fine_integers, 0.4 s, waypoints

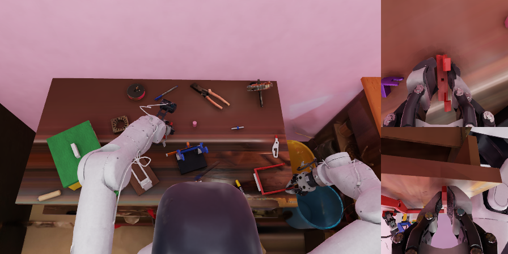R 331 -417 14, -9 49 -87, -98 -19 -1, 6. L 619 97 16, 46 -22 -86, -43 -90 0, 16. Camera 78 14 1111, 45 -2 -90, -1 -100 1
33059,-41690,1392,-21298,17451,5561,618,61889,9652,1631,28537,-6488,7765,1589

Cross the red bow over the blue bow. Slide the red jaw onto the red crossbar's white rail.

33374,-40054,5261,-21348,17356,5646,0,61207,9847,5588,28606,-6400,7703,0
